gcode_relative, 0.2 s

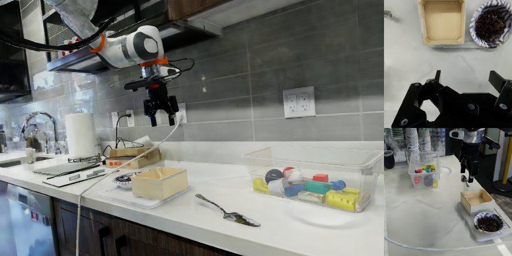R 670 119 223, 7 0 -100, 1 100 0, 88. Camera 16 -514 266, 79 61 -6, 60 -79 -9

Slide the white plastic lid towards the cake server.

G91 G1 X-0.1 Y-0.4 Z0.1 A0.0 B0.0 C0.0 S87.9
